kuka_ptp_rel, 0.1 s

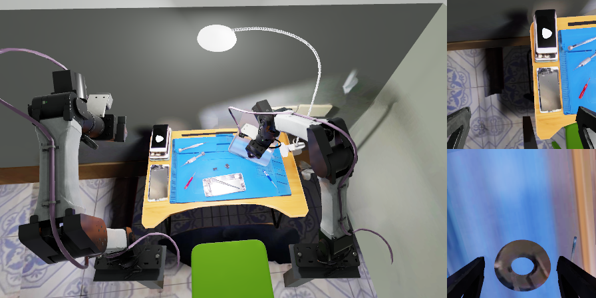R joints 23 124 87 -43 -8 -31, 402 -115 22, 13 20 -97, 82 -58 -1, 61. L joints 12 76 90 -78 7 11, 279 351 292, 45 -2 -89, 0 -100 2, 90. Camera -179 45 891, 56 -3 -83, -2 -100 3

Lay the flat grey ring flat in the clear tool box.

R: PTP_REL {A1 0.03, A2 -0.05, A3 -0.14, A4 0.11, A5 0.01, A6 0.02}
R: GRIP(61.7)
